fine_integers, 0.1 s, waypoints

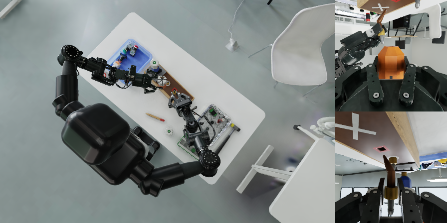R 416 -29 148, 40 76 -51, -88 48 1, 22. L 396 53 219, 57 -79 -24, 81 58 0, 49. Camera 143 -203 1316, 14 11 -98, 65 -76 0
41624,-2888,14754,-11100,18753,6442,2184,39589,5254,21940,8499,16655,-6679,4933

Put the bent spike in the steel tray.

42869,-6797,15245,-11146,18918,6161,0,39617,5278,21892,8527,16707,-6656,568
